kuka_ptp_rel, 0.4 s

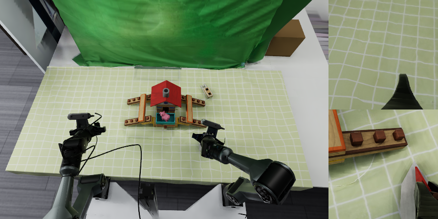R joints 47 81 -31 -49 38 101, 244 -196 61, 49 -14 -86, -27 -96 0, 6. L joints 8 48 -30 0 33 1, 238 338 159, 66 10 -74, 16 -99 1, 44. Camera -83 -6 977, 45 3 -89, 5 -100 0

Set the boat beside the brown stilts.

R: PTP_REL {A1 0.44, A2 0.10, A3 -0.27, A4 0.01, A5 0.78, A6 -0.27}
R: GRIP(20.8)
L: GRIP(44.9)
